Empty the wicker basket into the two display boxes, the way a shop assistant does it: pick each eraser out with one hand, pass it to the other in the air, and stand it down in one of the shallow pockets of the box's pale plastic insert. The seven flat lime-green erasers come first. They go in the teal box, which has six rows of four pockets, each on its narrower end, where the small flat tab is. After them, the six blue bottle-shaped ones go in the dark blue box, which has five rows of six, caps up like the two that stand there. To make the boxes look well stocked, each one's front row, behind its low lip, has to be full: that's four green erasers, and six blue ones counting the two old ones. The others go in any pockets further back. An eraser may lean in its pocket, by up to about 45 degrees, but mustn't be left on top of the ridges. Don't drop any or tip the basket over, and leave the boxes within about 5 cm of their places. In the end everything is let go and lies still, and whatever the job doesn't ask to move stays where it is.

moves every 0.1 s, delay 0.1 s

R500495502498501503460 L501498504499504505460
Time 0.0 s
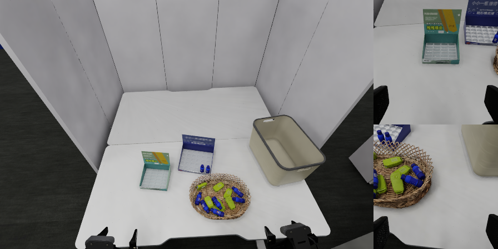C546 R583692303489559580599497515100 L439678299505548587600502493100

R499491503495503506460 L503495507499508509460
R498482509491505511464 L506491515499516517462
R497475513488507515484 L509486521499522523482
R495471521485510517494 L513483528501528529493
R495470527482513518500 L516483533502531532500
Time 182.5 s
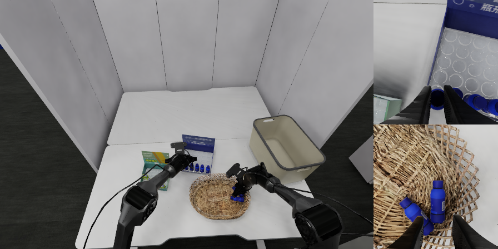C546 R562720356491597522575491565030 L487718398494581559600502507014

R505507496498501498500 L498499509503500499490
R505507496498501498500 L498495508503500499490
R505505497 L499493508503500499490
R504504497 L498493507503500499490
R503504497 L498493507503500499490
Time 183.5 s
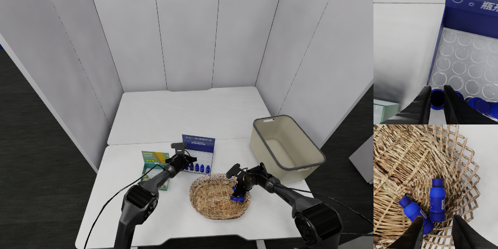C546 R562720355492597522576491565030 L488720400495580559600502506014

R503504498 L499494505
R503504498 L499494505
R503503498 L498494505
R503503498 L498494506
R503503498 L498494506
R504512499 L496499507503499500490
R504521501 L495504509503500500490
R503531504 L495509509503500500490
R502536506 L496512507
R502534506 L496510506
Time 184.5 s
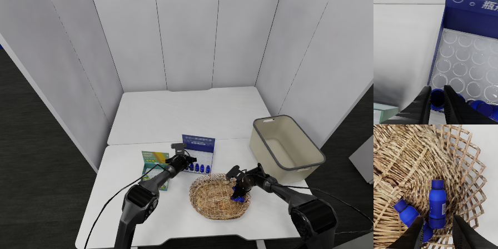C546 R563727356493597521575491565030 L487722401495580560600502505014

R502529505 L497506505
R501522503 L498501505
R501517502 L498498505
R502511501 L497497504
R502508500 L497497504
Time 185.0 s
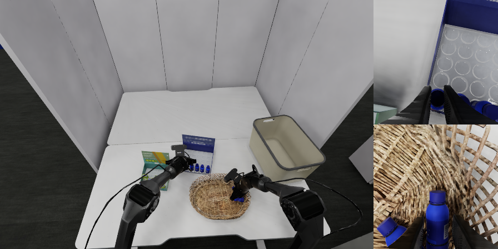C546 R562736358493597521576491565030 L487725401495580560600502505014

R502506498 L497497505
R502504498 L498496505
R502503498 L498496505
R502503498 L498496505
R502503498 L498496505
R502503498 L498496505
R502502498 L498496504
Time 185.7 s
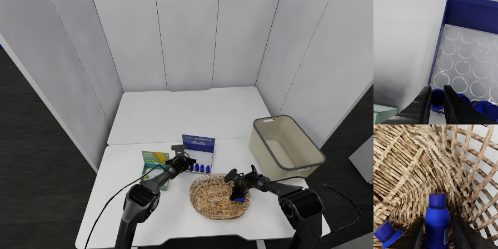C546 R562738359493597522576491565030 L487725401495580560600502505014

R502502498 L498497503
R502502498 L499497503
R502502498 L499497502
R502502498 L499498502
R502502498 L500498502
R502502498 L500498502
R502501498 L499498502
R501501499 L499498502
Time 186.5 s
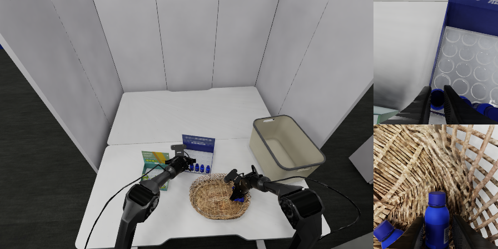C546 R563738358493598521576491565030 L487725401495579561600502505014

L499498502
L500498502
L499498502
L500498502
L500498501
L500501499
L501505496
L501506496
L501505497
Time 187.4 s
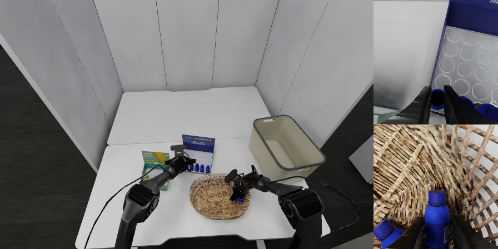C546 R563738358493598521576491565030 L486726401495579561600502506014

L501503499
L502504499
L502506499
L502508500
L502508500
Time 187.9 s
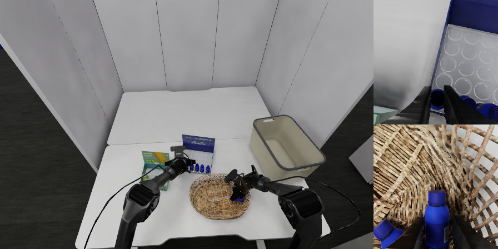C546 R563738358493598521576491565030 L486727401495578562600502506014

L502508500
L501505500
L501503500
L501502499
L501502499
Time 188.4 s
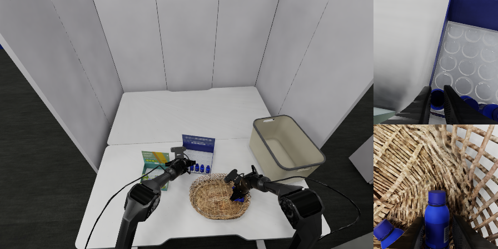C546 R563738358493598521576491565030 L486729401495579562600502506014

L501502499
L501502499
hold
hold
L501502499
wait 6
R500500500500500500470 L500501499500500500514
R500500500499500500470 L500501499500500500513
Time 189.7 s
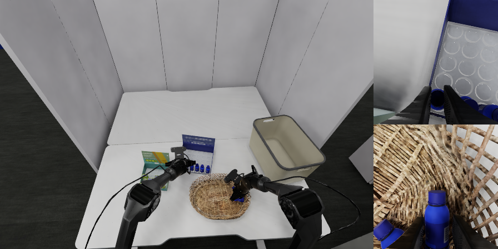C546 R563738358493598521576491565026 L486729401495578562600502506015

R500500500499500500478 L500501499500500500510
R500500500500500500478
R500500500500501500479 L500497501
L501496501
R499490499 L502486499
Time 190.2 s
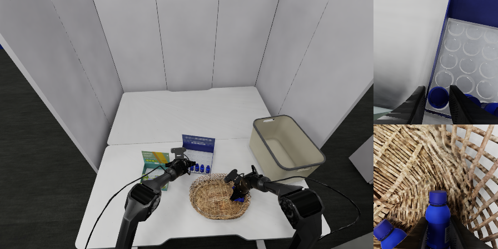C546 R563738358494598521576491564022 L486730401495579561600502506025

R498480497 L502476496
R496462496 L508462483
R495447497 L512452471
R477442496503498505490 L514450455495499499500
R461443494504496510490 L513452446489500497500
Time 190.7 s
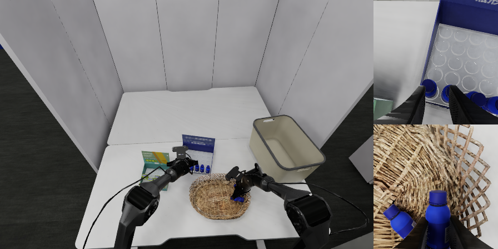C546 R563728357495598521576490564022 L490720396496578562600501505025

R442453492506495517490 L504461450480503492500
R431461491507494521490 L497470457474506487500
R425468491507494522490 L494475463472511481500
R422469493508494523490 L493474468473514476500
R421469494508495523490 L495472468477517470523
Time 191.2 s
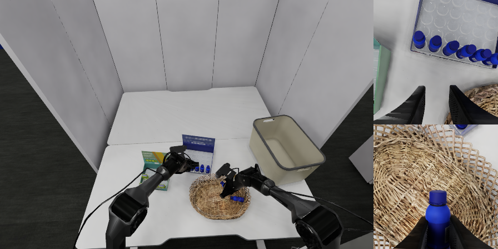C546 R541714353473593526573503568022 L492708378512592537599487501025

R421469495507495524490 L498470468480518465523
R428472495506496522490 L499469469485517460512
R436477496504497519490 L500470469488516457500
R451486497503498514490 L501472472493512459500
R463492498502499511490 L503473476497508461500
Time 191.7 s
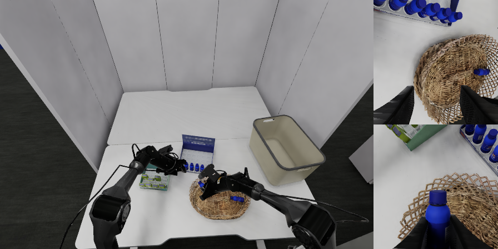C546 R514707350448580529567517572022 L489700368560580508580441494048

R477497500502499507490 L509481480499506471500
R486500501502499504490 L515488484500505479500
R492499501502499502490 L515492488501504488500
R494498500 L513495491501503492500
R495497499 L509495494501503495500
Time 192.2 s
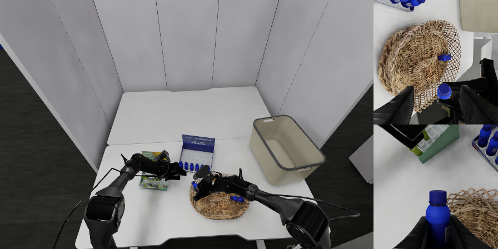C546 R508707350443577530566521572022 L492698362581559503559419494048

R495497498 L506495496501502496500
R496497498 L503494498501502497500
R496497498 L503495498501501497500
R496497498 L503495498501501497500
R496497499 L503495498501501498500
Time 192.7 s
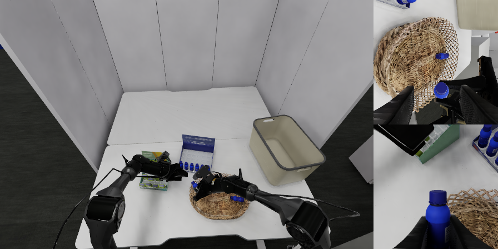C546 R508707350443577530566521572022 L493698361582557502557418494048

R496497498 L503494499501502498500
R496497498 L503494499501501498500
R496497498 L502494499501501498500
R496497498 L502494499501501498500
R496497498 L502494500501501498500
R497497499 L502494500501501498500
R497497499 L502494500501501498500
R497497499 L502494500501501498500
R497497499 L502494500501501498500
R497497499 L502494499
R497497499 L502494499
R497497499 L502495499
R497497499 L502495499
R497497499 L502495499
R497497499 L502496499
R498497500 L501496499
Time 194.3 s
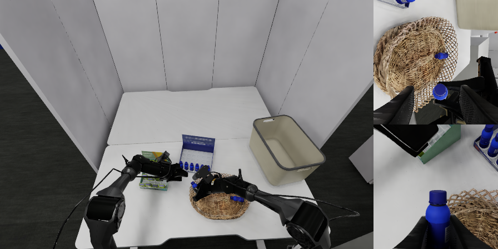C546 R507707350443576530565521573022 L493698361582557502557418494048

R498498500 L501496499
R499498501 L501496499
R499498501 L502496499
R499498500 L502496499
R499498501 L501496499
R499498501 L501497499
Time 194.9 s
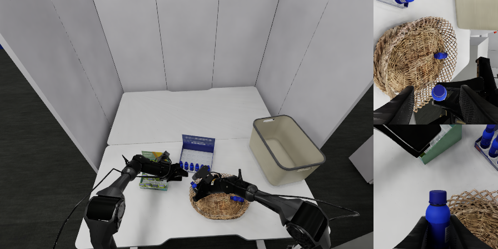C546 R507707350443576530565521573022 L493697360582557502557418494048

R499498501 L501497499
R499498500 L501497499
R499498500 L501497499
R499498501 L501497499
R499498501 L501497500
R499498500 L501498500
R499498501
R499498501
R499498500
R499498501 L508504496500500499500
R499498501 L516509492499500499500
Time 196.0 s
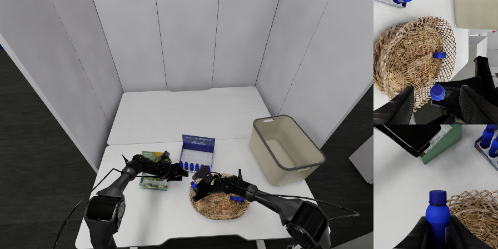C546 R507707350443576530565521573022 L494697360583556502556417493048

R499498500 L520514490
R499498500 L520518491
R499498501 L515517494
R499498501 L511515496
L506513499
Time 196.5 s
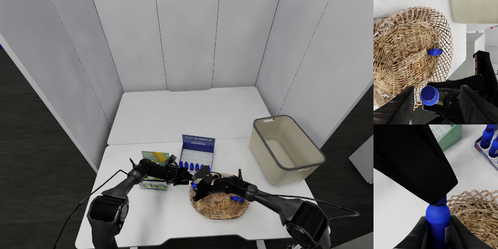C546 R507707350443576530565521573022 L502700356584554500554416492048

R499498501 L503512500
L501510501
L499509500
L498508501
L498508501
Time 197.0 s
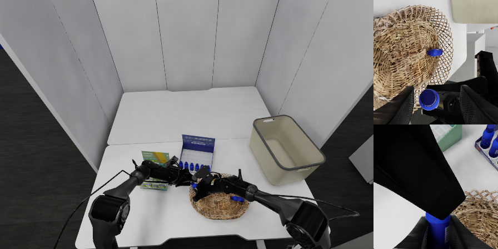C546 R507707350442576530565521573022 L503701356584554500554416492048

L498508501
L498508501
L498508501
L498508501
L498508501
L499506501
L499504500
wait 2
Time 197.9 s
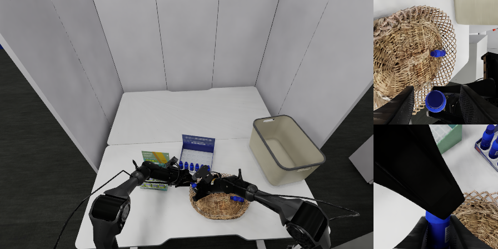C546 R506707350442576530565521573022 L503703356583555501555417493048

hold
hold
L500500500499500500460
L500500500499500499460
L500500500499500499466
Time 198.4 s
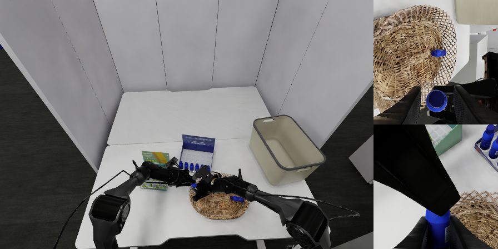C546 R506707350442576530565521573022 L503703356583555501555417493025

L500499500500500499484
L500499500499500499486
L500499500499500500486
L500499500499500500486
R500500499500500500517
R500500499500500500517
R500500499500500500514
